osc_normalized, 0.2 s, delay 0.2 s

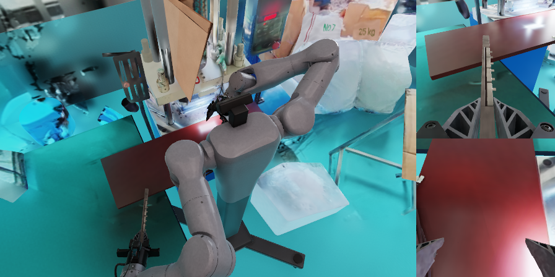R 261 -22 151, -2 57 -82, 100 4 0, 82. L -50 410 118, 83 -32 -46, -39 -92 -7, 13. Camera -396 307 1159, 50 -24 -83, -43 -90 0

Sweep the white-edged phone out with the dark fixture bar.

[0.000, 0.000, 0.000, 0.000, 0.000, 0.000, -1.00, -0.027, -0.054, -0.069, -0.030, 0.006, 0.018, 1.00]
